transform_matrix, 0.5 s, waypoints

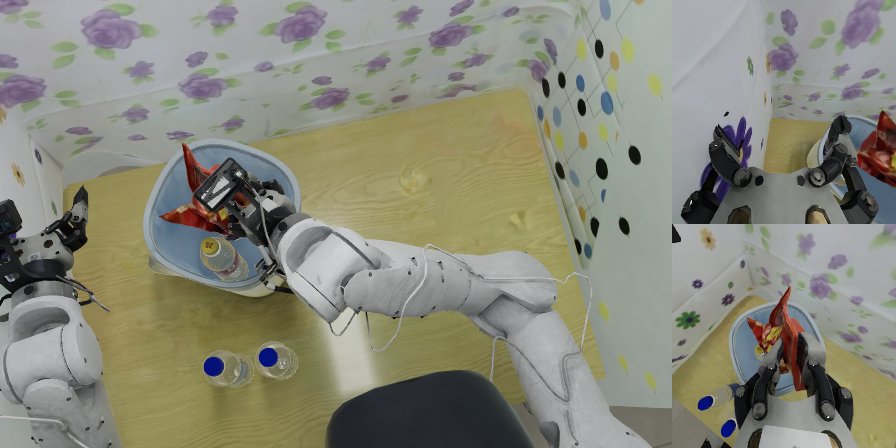R 512 108 416, 76 44 -48, 54 -84 8, 18. L 549 375 460, 96 7 -28, 8 -100 1, 120. Camera 197 38 1279, 25 -7 -97, -26 -96 0
right matrix: 0.372 0.538 0.756 0.512 0.317 -0.839 0.442 0.108 0.872 0.075 -0.483 0.416; gripper: 0.018
left matrix: 0.282 0.079 0.956 0.549 0.028 -0.997 0.074 0.375 0.959 0.006 -0.284 0.460; gripper: 0.120

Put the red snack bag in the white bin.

right matrix: 0.405 0.537 0.740 0.514 0.339 -0.840 0.424 0.112 0.849 0.079 -0.522 0.374; gripper: 0.000
left matrix: 0.282 0.079 0.956 0.549 0.028 -0.997 0.075 0.375 0.959 0.006 -0.283 0.460
